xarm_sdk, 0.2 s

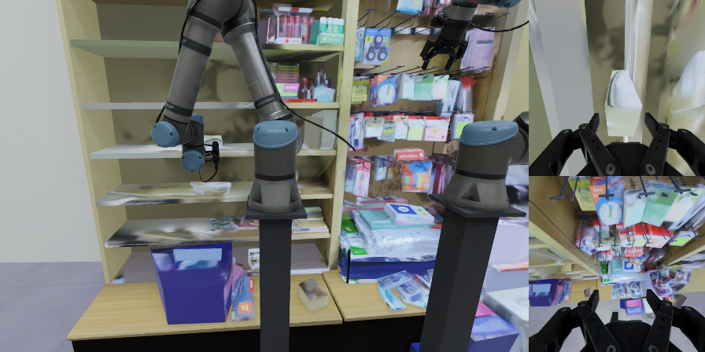R 371 -352 1025, 48 1 -88, 0 -100 0, 88. L 475 604 712, 99 12 1, 1 0 -100, 87. Camera -716 333 887, 97 -2 -25, -2 -100 0
right.set_servo_cartesian([370.9, -351.6, 1024.9, -179.7, -28.9, 0.1])
right.set_gripper_position(850)
left.set_servo_cartesian([475.3, 603.6, 712.5, -89.6, -0.3, -83.0])
left.set_gripper_position(844)

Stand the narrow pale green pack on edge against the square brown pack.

left.set_servo_cartesian([492.2, 605.8, 711.4, -89.6, -0.3, -83.2])
left.set_gripper_position(850)
